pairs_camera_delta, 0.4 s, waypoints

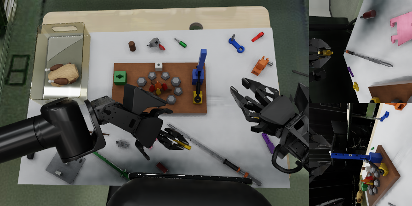R 203 -35 634, -56 -63 53, -78 62 -8, 25. L 66 103 689, 82 42 38, 45 -90 2, 10. Camera 821, -6 -29 -96

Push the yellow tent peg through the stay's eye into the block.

R: position x=-45 y=+6 z=-21 rotation rx=+14.0 ry=-10.6 rz=-27.1 grip=+1 | L: position x=-27 y=-88 z=-69 rotation rx=+4.8 ry=+19.7 rz=-18.5 grip=-10
